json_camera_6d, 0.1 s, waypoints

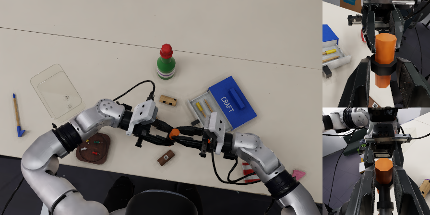R 38 65 809, -98 -17 14, 21 -79 57, 18. L 25 74 828, 92 36 14, -23 79 -56, 28. Camera 970, 0 -25 -97
{"right": {"position": [0.038, 0.065, 0.809], "rotation": [-0.013, -0.586, -0.810, 0.214, -0.794, 0.570], "gripper": 0.018}, "left": {"position": [0.025, 0.074, 0.828], "rotation": [0.314, -0.488, -0.815, -0.226, 0.795, -0.563], "gripper": 0.028}}

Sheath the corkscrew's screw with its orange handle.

{"right": {"position": [0.045, 0.054, 0.792], "rotation": [0.000, -0.584, -0.811, 0.211, -0.793, 0.571], "gripper": 0.000}, "left": {"position": [0.026, 0.074, 0.827], "rotation": [0.308, -0.489, -0.816, -0.226, 0.795, -0.562], "gripper": 0.000}}
